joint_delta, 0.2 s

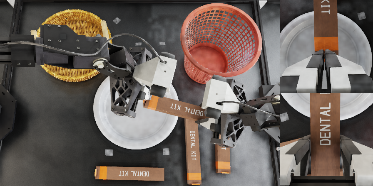R joints 14 -24 53 -28 35 47, -17 -158 139, 14 52 -84, 97 -24 2, 35. L joints 6 10 7 -12 50 27, 19 -23 181, -12 -43 -89, -97 25 1, 0. Camera -155 2 803, 28 -1 -96, 0 -100 1

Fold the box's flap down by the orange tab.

R500500500499499500465 L509467547492489516500
